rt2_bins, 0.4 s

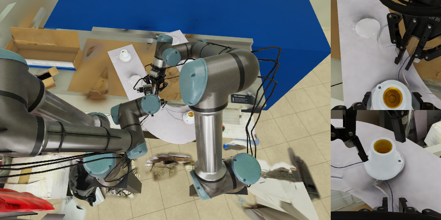R 434 111 28, -47 18 -87, 35 94 0, 21. L 345 126 64, 49 10 -87, 21 -98 0, 66. Camera -144 39 942, 46 0 -89, 5 -100 2

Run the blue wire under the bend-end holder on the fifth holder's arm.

0 128 128 128 128 128 128 196 128 128 128 128 128 128 62
